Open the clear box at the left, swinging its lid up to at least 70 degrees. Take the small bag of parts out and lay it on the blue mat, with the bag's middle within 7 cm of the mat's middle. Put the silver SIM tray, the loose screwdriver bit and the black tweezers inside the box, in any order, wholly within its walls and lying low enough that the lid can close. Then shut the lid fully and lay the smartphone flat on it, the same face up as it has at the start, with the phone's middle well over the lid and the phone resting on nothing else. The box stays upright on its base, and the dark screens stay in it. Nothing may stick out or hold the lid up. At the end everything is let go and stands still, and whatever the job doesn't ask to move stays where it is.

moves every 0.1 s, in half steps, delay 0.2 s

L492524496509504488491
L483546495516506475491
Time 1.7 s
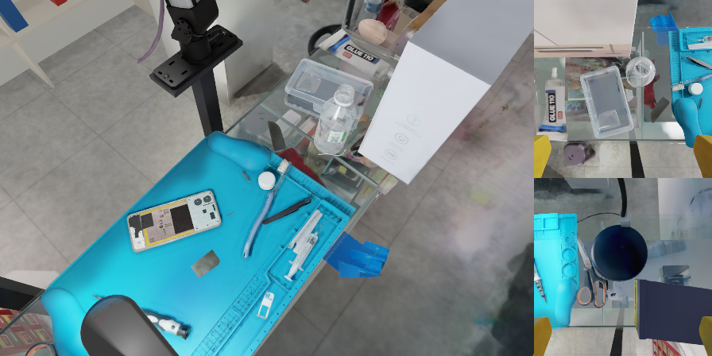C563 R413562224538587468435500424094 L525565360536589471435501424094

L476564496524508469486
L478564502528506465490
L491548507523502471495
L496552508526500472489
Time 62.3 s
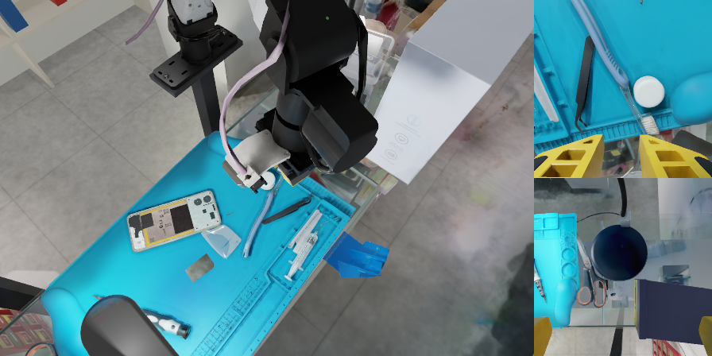C563 R413562224538587468435500424094 L512620312491599495443499582022

L498512461496524501500
L492516473497516500500
L490518480498510501500
L486522483498508501500
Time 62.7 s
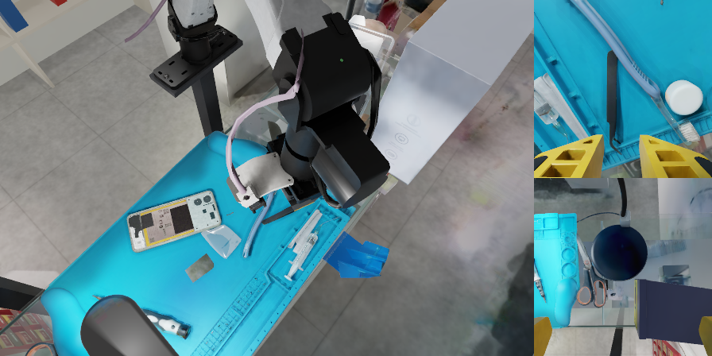C563 R413562224538587468435500424094 L514623307490599496454499589022

L486522488
L484522492502504503500
L482524496504504505500
L483526495504504505500
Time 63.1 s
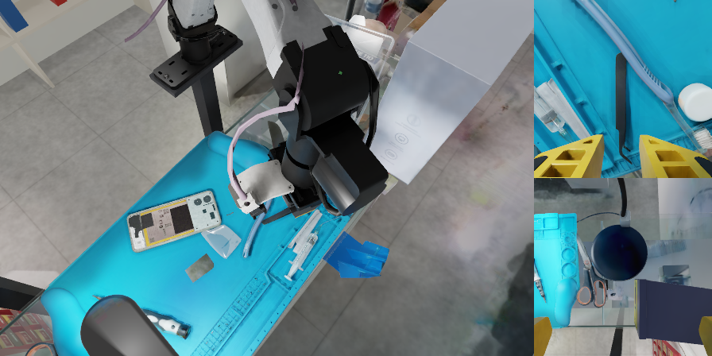C563 R413562224538587468435500424094 L515626306491599495455500589022

L483524495502504503500
L482520494
L483514495
L483508495
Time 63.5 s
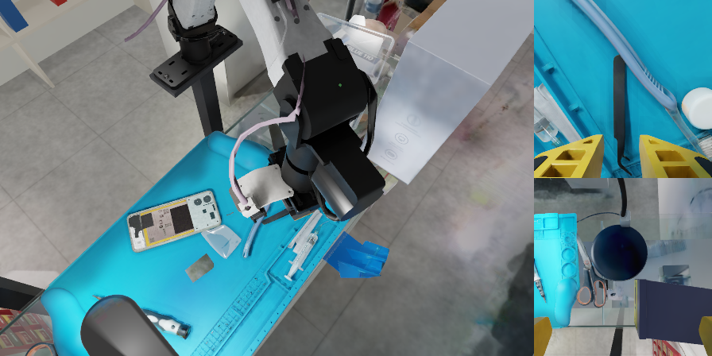C563 R413562224538587468435500424094 L515629306491599496455499589022

L483508495
L483508495
L483508495
L482506494
L484506492
L486506496
L490506497
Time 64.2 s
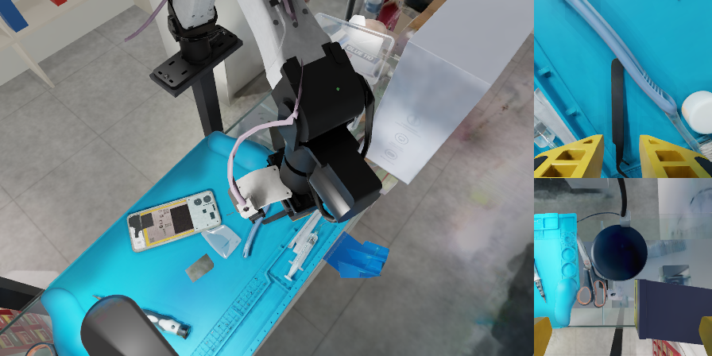C563 R413562224538587468435500424094 L514630306490599496456499590022

L490504497
L490504497
L492504496
L492504496
L493502498
L495502497
L496500498
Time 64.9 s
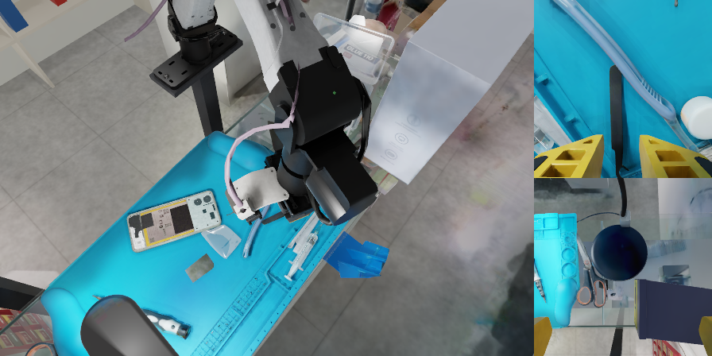C563 R413562224538587468435500424094 L513630305490599497457499590022

L496500498
L496500498
L495500497
L496500498
L496500498
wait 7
L507506502
L512510506
L517514509
L523516513
L521518514
L525520516501496502500
